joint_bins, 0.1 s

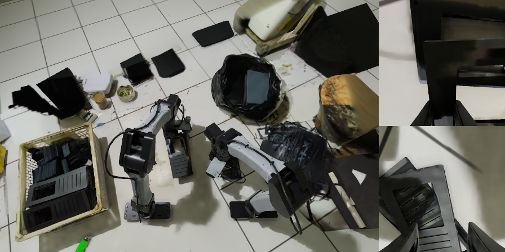R joints 35 84 57 -63 0 -116, 194 -97 87, -1 -1 -100, 49 87 -1, 44. L joints -17 112 83 -63 -1 61, 342 134 66, -2 3 -100, -98 -21 1, 19. Camera -85 28 963, 47 1 -88, -1 -100 -2

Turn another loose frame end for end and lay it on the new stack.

128 128 128 128 128 128 116 128 128 128 128 129 128 15
